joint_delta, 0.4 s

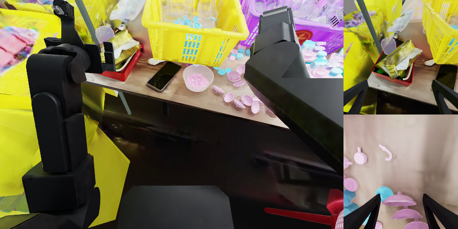R joints -65 -2 -48 -30 -21 -73 21, 718 -329 19, 18 -13 -97, -95 22 -20, 63. L joints 14 -8 2 120 6 -1 -68, 581 239 210, 91 1 -40, -2 -100 -7, 99. Torso joints 100. Base. Camera 216 27 483, 50 -1 -87, 0 -100 1

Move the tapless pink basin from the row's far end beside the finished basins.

R498502498505499502510501 B500500500
